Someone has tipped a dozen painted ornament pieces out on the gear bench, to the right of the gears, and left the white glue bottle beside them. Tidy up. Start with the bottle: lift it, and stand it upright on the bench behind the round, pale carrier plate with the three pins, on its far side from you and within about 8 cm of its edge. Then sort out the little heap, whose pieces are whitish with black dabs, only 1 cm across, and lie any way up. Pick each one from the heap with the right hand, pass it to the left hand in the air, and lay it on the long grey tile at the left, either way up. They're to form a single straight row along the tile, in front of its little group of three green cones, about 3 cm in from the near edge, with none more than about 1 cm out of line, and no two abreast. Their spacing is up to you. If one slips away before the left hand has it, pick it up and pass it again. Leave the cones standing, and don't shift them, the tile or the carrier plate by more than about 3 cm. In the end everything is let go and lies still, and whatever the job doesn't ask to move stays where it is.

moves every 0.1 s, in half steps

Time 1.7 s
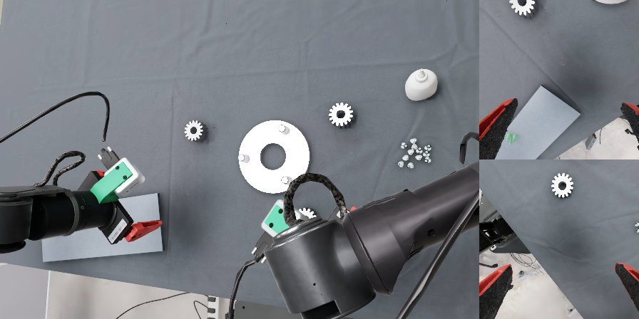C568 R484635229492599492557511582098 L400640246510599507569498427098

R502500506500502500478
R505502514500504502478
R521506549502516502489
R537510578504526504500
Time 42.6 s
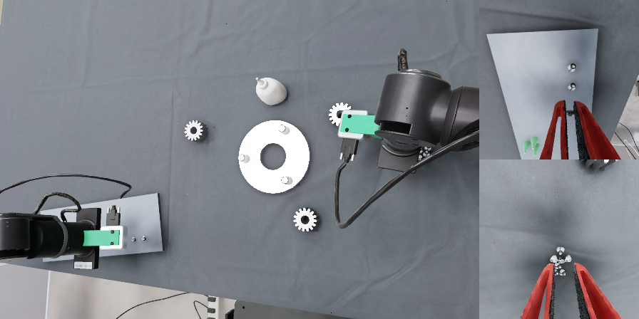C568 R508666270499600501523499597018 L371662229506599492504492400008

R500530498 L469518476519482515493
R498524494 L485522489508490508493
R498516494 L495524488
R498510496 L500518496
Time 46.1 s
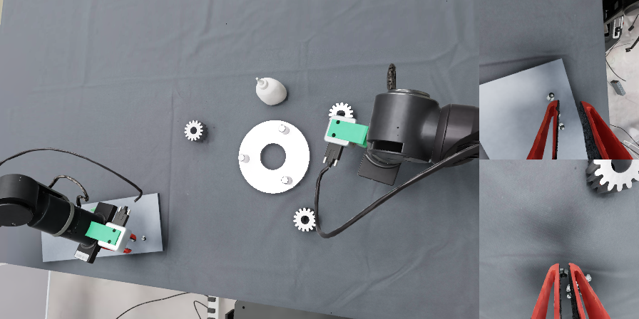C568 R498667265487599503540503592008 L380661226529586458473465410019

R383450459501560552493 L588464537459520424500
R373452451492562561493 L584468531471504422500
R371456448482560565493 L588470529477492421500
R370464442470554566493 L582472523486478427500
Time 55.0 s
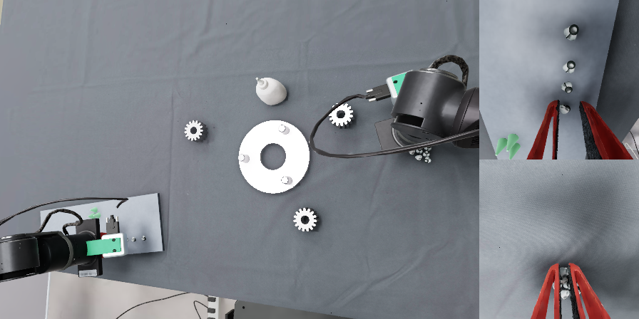C568 R511676271500600500598500522008 L363670225501600499511499401019

R498470498 L519460509483514487500
R496450500500500502493 L533464512471524478500
R470442496507504512493 L558466527461532458500
R447446489513508521493 L584466531452538441500
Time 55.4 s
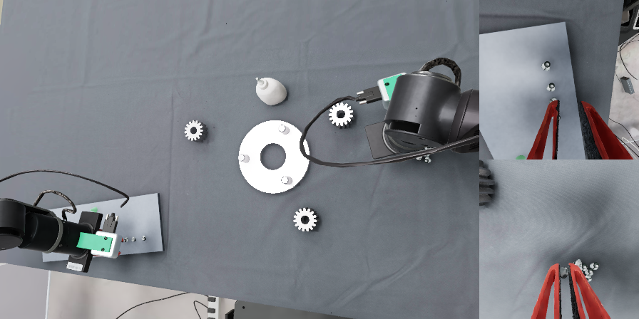C568 R505669268493600501598506520008 L371663224521593470485472405019

R408450469514508537493 L592464539460528428500
R383450457513510547493 L598464538465518422500
R371452450509510556493 L594466533473504421500
R366456444506508560493 L598470532481494421500
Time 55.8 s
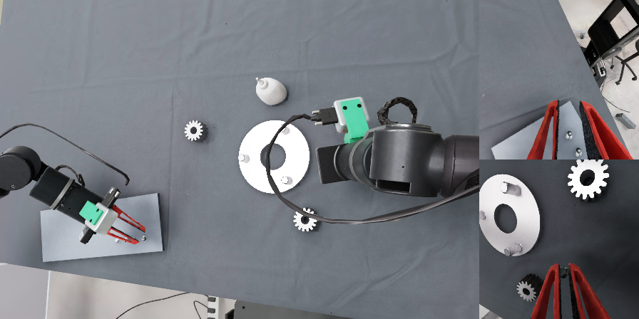C568 R480659261459590512591540514008 L391655231561560448456471415019

R366464438498508562493 L594472525490480428500
R364470436492506565493 L593472523494470434500
R362478434488502565493 L589472519501462446500
R358482430484498565493 L589474519505454456500
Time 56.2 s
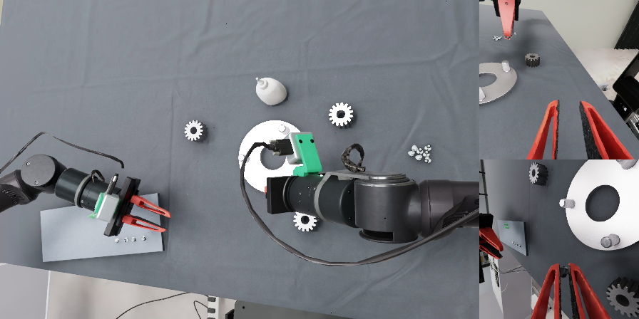C568 R452652250422562511563577507008 L410649237591525467469492405019

R374488437481496555493 L581472513508454469500
R395494448481496547493 L573476508507456482500
R432496468488498529493 L556484503505470490500
R465502482493498512493 L538496496500484496500
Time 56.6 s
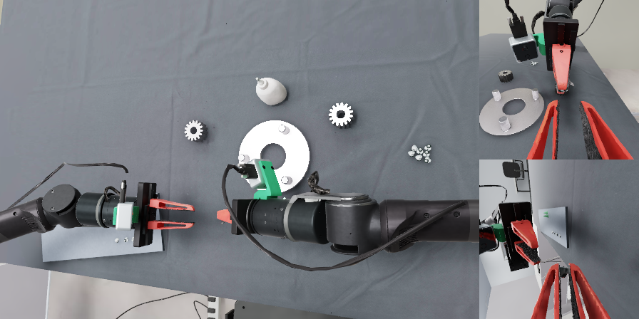C568 R434650241408539505539592499008 L423645240599515494494500400019

R486500495496498506493 L532502498500494498500
R498500504 L532504494
R502500506 L524504495
R502500506 L516502495
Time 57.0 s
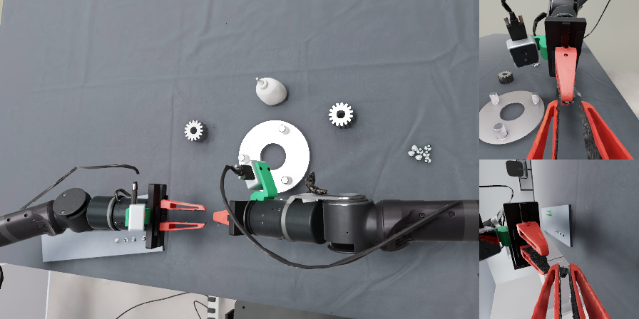C568 R433650241407537504537593498008 L428646240599514496496500400019

R502500506 L508500498
R502500506
R502498504
hold
L504502498
L506504498
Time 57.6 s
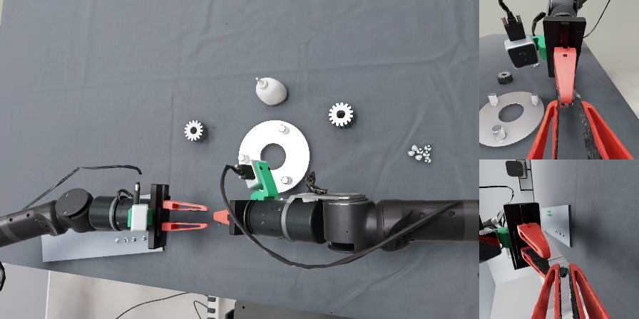C568 R433650241407537504537593498008 L429646240599514496496500400019

L516508499
L526512498
L522510499
L514506497
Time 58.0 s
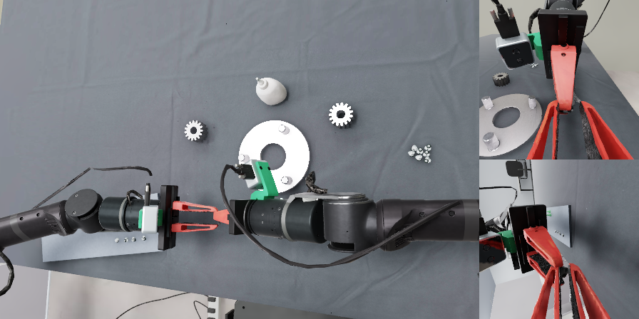C568 R433650241407537504537593498008 L433648239599514495495500400019

L506504500500500502481
L502502500498500502481
L500500500500500500492
L500498500500500500492
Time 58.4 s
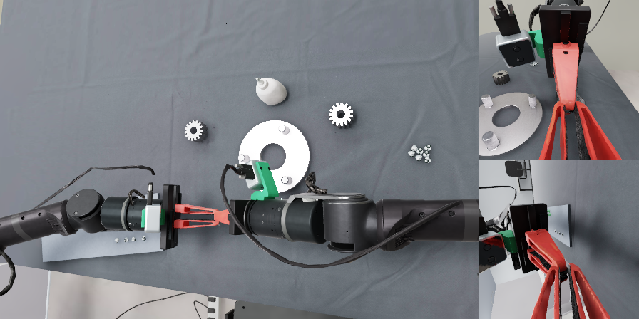C568 R433650241407537504537593498008 L433649240599515496496500400009

L500498500500500500492
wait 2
R500500500502500500514
R500500500502500500511
R500500500500500500507
hold
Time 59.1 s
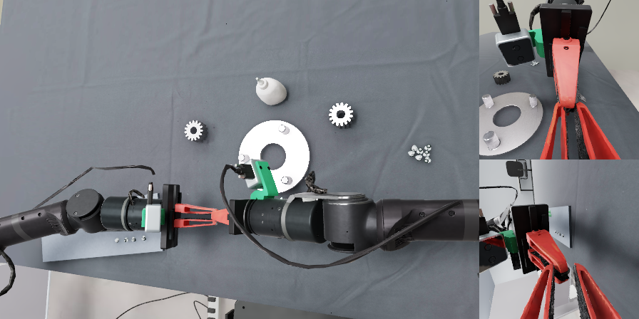C568 R433650241407537504537593499018 L433649240599515496496500400008

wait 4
R502500500 L496500500
R506500500 L494500500
R516496501500502498500 L484500501
R526492502500502496500 L472500502500502500493
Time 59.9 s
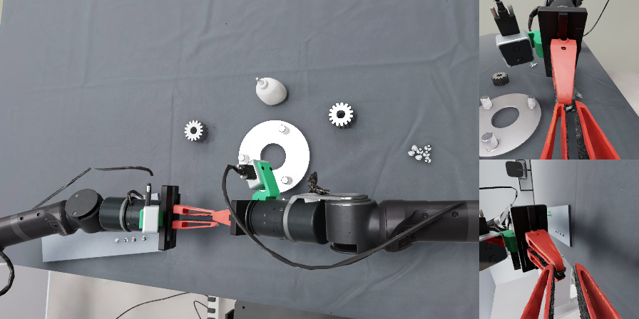C568 R434650241407537504537593498018 L433648239599514495495500400008

R553498513495506484500 L452506497498512502493
R576504524492512472500 L438512496496520506493
R611510542489520457500 L416520495495530518493
R635514552485524445500 L399522490494540526493
